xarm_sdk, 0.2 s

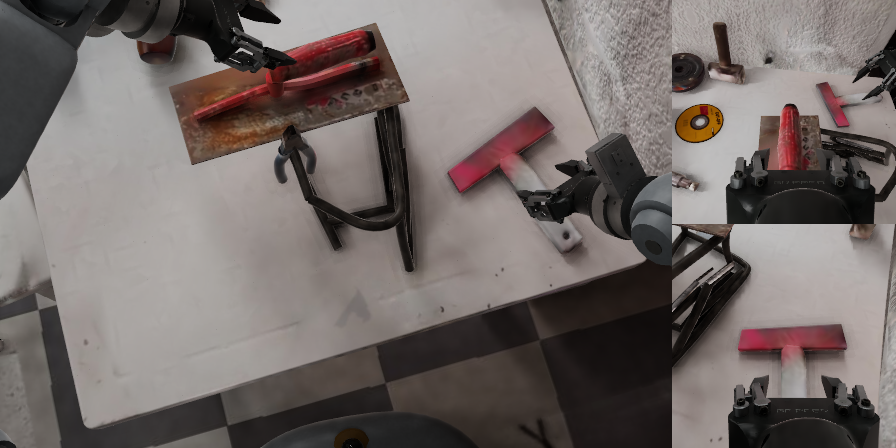R 431 -302 63, 45 19 -87, 41 -91 2, 64. L 605 14 240, 5 -66 -75, -98 -17 9, 58. Camera 145 25 1151, 24 -4 -97, -16 -99 0
right.set_servo_cartesian([431.5, -302.2, 62.6, 178.6, -29.4, 25.2])
right.set_gripper_position(531)
left.set_servo_cartesian([604.7, 14.0, 240.3, 172.9, -41.0, -75.2])
left.set_gripper_position(482)

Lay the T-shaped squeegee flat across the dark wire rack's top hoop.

right.set_servo_cartesian([431.7, -302.3, 62.5, 178.6, -29.3, 25.2])
right.set_gripper_position(532)
left.set_servo_cartesian([603.1, 22.1, 259.8, 172.6, -40.9, -75.0])
left.set_gripper_position(491)
